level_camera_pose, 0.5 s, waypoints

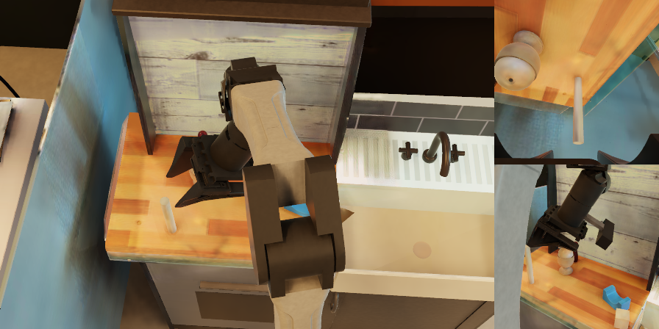R -108 876 443, -48 87 -15, 31 0 -95, 52. Camera 1017, 0 88 48, 100 0 0
R473719361452587485531500405052

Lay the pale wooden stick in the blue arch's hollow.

R468728358452587485530500405051
